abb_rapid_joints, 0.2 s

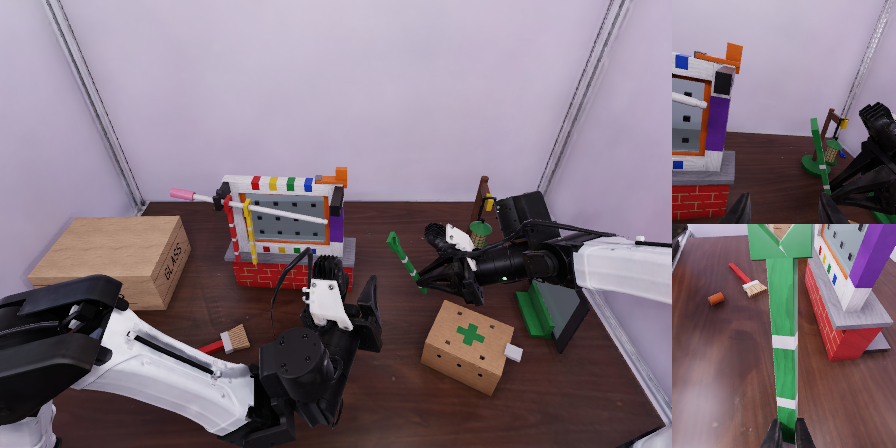R joints 20 84 50 -11 -48 -41, 295 -159 165, 19 86 -48, 98 -18 7, 10. L joints -81 115 61 66 -61 -3, 226 -42 231, 94 -31 10, -33 -91 24, 42. Camera -158 -20 663, 77 2 -64, 2 -100 -1
T_ROB_R: MoveAbsJ [20.5,84.0,50.0,-11.4,-47.8,-41.1], vmax, fine, tool0;
T_ROB_R: g_MoveTo 10.2;
T_ROB_L: MoveAbsJ [-80.5,114.7,60.5,66.1,-61.5,-3.5], vmax, fine, tool0;
T_ROB_L: g_MoveTo 41.7;

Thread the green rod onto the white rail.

T_ROB_R: MoveAbsJ [24.4,87.0,47.2,5.5,-52.9,-32.8], vmax, fine, tool0;
T_ROB_R: g_MoveTo 0.0;
T_ROB_L: g_MoveTo 42.4;
